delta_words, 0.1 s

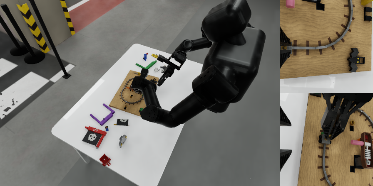R 145 950 861, -49 85 -18, 20 31 93, 37. L 39 1024 854, 18 86 48, 94 -1 -35, 6. Camera 1082, 0 78 63, 100 0 0

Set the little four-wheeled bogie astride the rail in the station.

R right 0 close 1 L down 3 tipaway 0 close 6
